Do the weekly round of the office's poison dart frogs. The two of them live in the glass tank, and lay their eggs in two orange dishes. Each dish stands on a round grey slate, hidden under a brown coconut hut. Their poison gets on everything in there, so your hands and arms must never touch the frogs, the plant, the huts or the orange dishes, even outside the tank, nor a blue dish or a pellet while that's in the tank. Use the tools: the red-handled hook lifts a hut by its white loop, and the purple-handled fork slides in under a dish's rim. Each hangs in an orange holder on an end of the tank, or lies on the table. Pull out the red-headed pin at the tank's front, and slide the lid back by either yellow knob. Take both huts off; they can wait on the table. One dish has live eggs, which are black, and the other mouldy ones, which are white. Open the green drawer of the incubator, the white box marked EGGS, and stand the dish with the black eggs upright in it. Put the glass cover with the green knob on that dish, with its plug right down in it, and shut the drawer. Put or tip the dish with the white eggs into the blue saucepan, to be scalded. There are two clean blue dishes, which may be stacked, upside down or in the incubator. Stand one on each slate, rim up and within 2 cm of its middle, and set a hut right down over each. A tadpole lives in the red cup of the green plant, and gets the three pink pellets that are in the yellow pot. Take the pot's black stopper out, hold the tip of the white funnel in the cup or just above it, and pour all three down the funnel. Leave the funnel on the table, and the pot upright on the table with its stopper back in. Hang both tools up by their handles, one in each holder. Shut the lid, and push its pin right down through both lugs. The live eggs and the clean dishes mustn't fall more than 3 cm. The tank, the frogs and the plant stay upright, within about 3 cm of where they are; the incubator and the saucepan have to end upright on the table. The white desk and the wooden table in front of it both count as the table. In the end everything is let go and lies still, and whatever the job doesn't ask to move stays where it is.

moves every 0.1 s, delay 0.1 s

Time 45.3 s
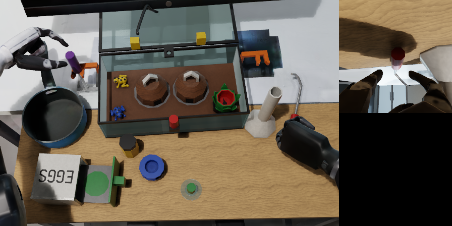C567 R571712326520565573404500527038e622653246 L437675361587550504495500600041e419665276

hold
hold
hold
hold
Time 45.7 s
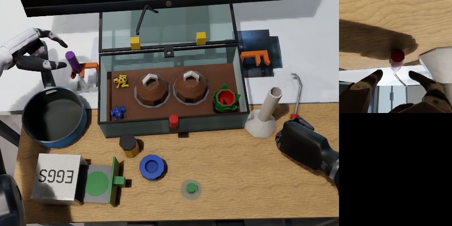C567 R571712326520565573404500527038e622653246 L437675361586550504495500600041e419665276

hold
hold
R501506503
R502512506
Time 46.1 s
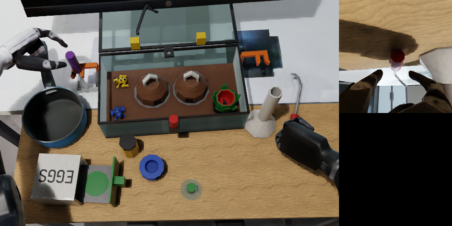C567 R571712326520565573404500527038e622654246 L437675361586550504495500600041e419665276

R502516508500501499500
R501516508
R499510504
R499504501
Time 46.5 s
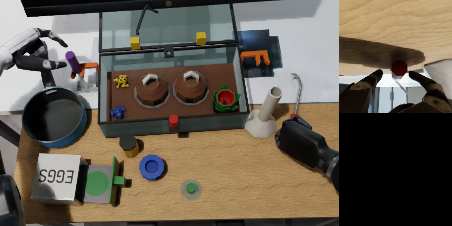C567 R572718329521565573404501527038e620657247 L437675361586550504495500600041e419665276

R499500500500500500460
R500500500500500500460
R500500500500500500485
R500500500500500500485
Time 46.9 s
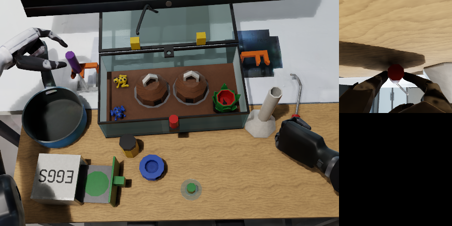C567 R572718329521565573404500527019e620657247 L437675361586550504495500600041e419665276

R500500500500500500485
R501485501
R501471502
R502464503
R504461505
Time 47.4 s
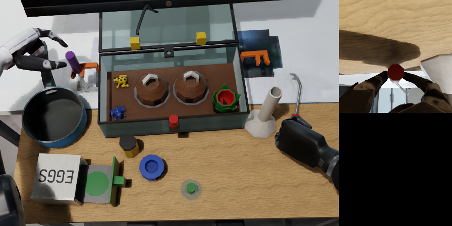C567 R571712328520566572404500527019e621654247 L437675361586550504495500600041e419665276

R504476503
R503488502
R503497500
hold
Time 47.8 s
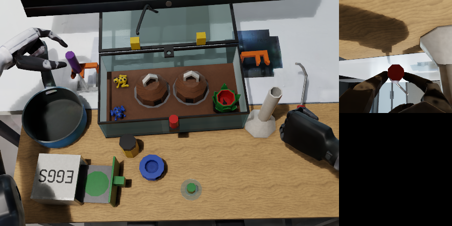C567 R572706329521565573404500527019e623650247 L437675361586550504495500600041e419665276

hold
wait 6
R501489503500504503490
R502477505501507507490
R505475513501511510490
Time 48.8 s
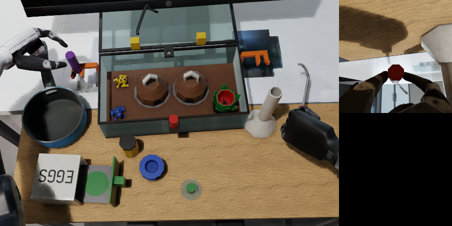C567 R572704329521567571405498531020e623649247 L437675361586550504495500600041e419665276

R510481520499514511490
R511487523498515511490
R511488524498516511490
R509489524498515511490
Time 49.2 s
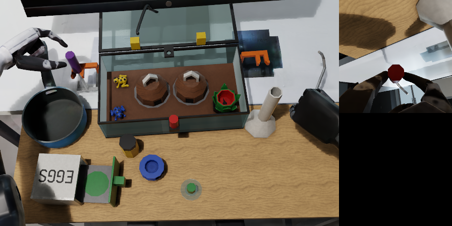C567 R577697335525572565414485549020e623648248 L437675361586550504495500600041e419665276

R509489524498514511490
R509489524497514512490
R509488524497515512490
R508488523498515512490
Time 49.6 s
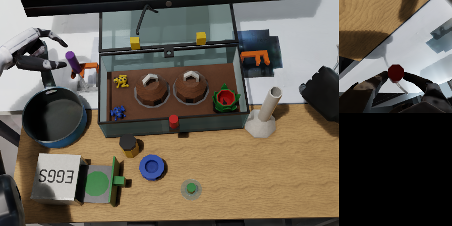C567 R581694344525580555429476567020e621650251 L437675361586550504495500600042e419665276

R507489523498514513490
R507490522497513514490
R508490522497513513490
R502489519497512514490
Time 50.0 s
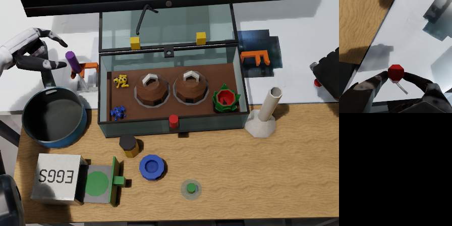C567 R585691351520587546449469580020e617651256 L437675361586550504495500600042e419665276

R496489516496511515490
R485489510495507516490
R477488506495505517490
R474488503494503518490
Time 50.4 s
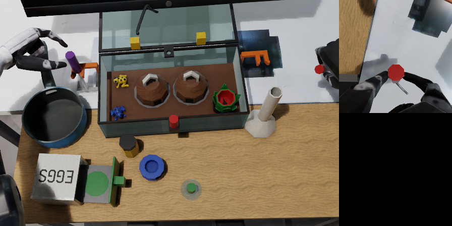C567 R584687356506593537468467589020e614652260 L437675361586550504495500600042e419665276

R473488502494503518490
R473489502493502517490e487510509
R473490502493502517490e486510510
R471490502493502518490
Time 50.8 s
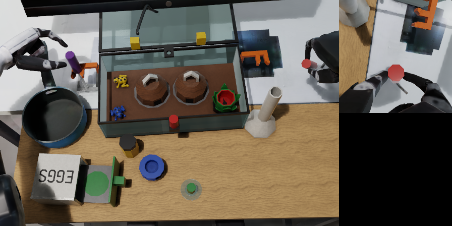C567 R574683356484595527480470593020e610654263 L437675361586550504495500600042e419665276

R473491501492502518490
R474490501491501517490
R476491501491501516490
R484493502495501510490
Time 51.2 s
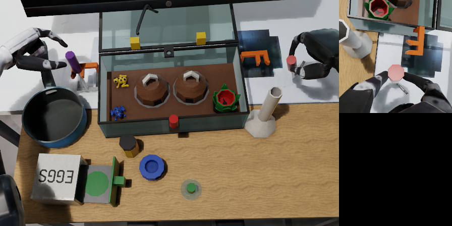C567 R563680355462591516488478597020e606656266 L437675361586550504495500600042e419665276

R486494502495501509490
R486495501494501511490
R487495502494501510490
R490497502492503511490
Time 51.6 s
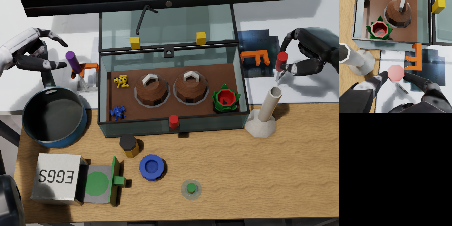C567 R557678355448585508492486599020e603657269 L437675361586550504495500600042e419665276

R492497502489505512490e488505508
R493499504492503508490
R492501506496501504490
R493503507498501502490
